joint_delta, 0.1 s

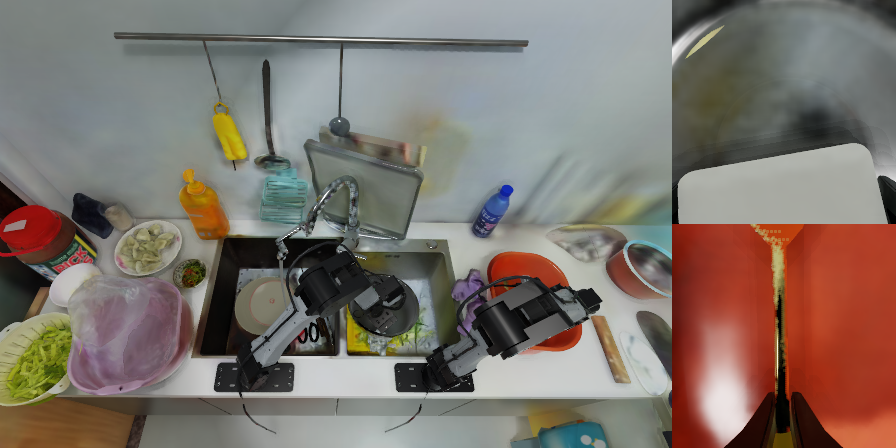R joints -68 93 53 -42 -17 -64, 153 -482 230, 32 -1 -95, -5 -100 -1, 9. L joints -58 135 64 -3 -2 -6, 227 -117 58, 19 -22 -96, -79 -62 -1, 89. Camera -185 41 1178, 56 -2 -83, 0 -100 2

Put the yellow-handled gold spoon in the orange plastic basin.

R501496494500490502491 L507506514511504512459
